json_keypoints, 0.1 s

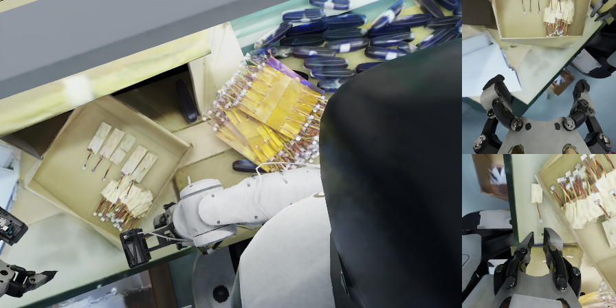R 183 253 40, 4 43 -90, 100 0 4, 18. L 221 492 193, 27 -32 -91, -78 -63 -1, 120. Camera 121 130 1076, 16 -6 -99, -34 -94 0
{"right": {"points": [179.0, 202.3, 148.9, 164.5, 253.3, 39.6, 202.4, 253.4, 41.2]}, "left": {"points": [188.9, 530.8, 302.2, 166.9, 448.1, 192.9, 275.8, 535.6, 194.0]}}

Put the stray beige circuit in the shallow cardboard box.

{"right": {"points": [179.5, 207.5, 147.9, 164.6, 258.4, 38.7, 202.4, 258.3, 40.0]}, "left": {"points": [189.2, 530.8, 302.3, 166.7, 447.9, 193.0, 276.0, 535.8, 193.9]}}
